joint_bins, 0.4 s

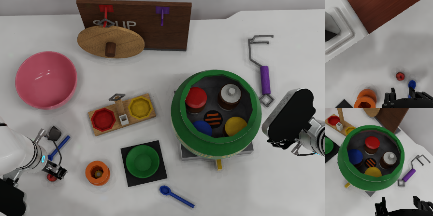R joints 38 51 -149 -120 -132 -46 -154, 339 -247 172, 41 13 -90, 73 -64 24, 61. L joints -39 -75 146 94 115 62 -22, 284 250 72, 5 -3 -100, 52 85 0, 35. Camera 99 11 1040, 31 -1 -95, -4 -100 0

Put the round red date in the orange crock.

128 128 128 128 128 128 128 255 122 124 128 113 119 134 133 149
